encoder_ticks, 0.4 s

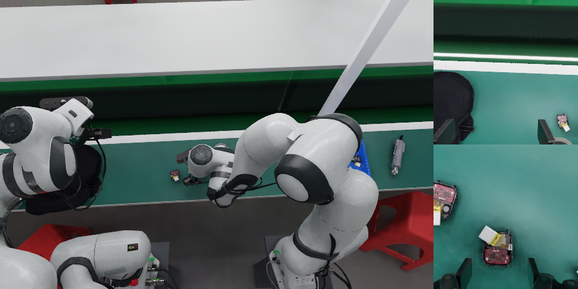R joints 22 14 22 -147 -36 166 52, 322 53 35, 16 7 -98, 43 -90 0, 65. L joints 4 -63 7 -160 4 124 6, 347 371 386, 46 2 -89, 4 -100 0, 90. Camera -99 6 1113, 48 -3 -88, -6 -100 1
2296,2208,2299,381,1635,3939,2637,65,2099,1331,2129,233,2093,3453,2112,90

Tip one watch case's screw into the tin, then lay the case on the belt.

2330,2255,2259,410,1595,3951,2682,57,2099,1331,2129,233,2093,3453,2112,90
